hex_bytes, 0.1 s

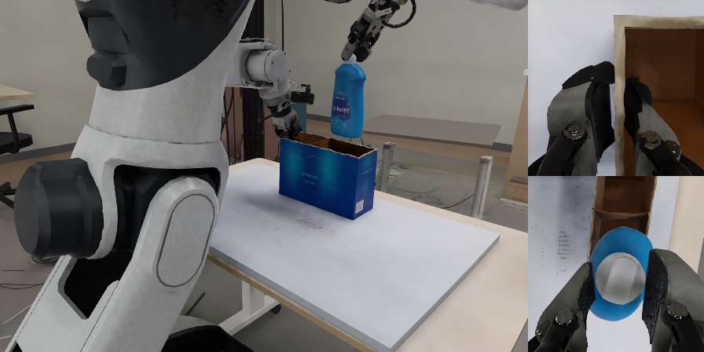R 200 32 954, -45 82 36, 61 -1 79, 33. L 82 277 1073, 31 90 31, 71 0 -71, 3. Camera 416, 0 33 95, 100 0 0

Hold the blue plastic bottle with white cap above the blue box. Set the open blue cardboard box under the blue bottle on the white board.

79E80287E7F67F27F5FFF7F08078067FD7F47F3FFF
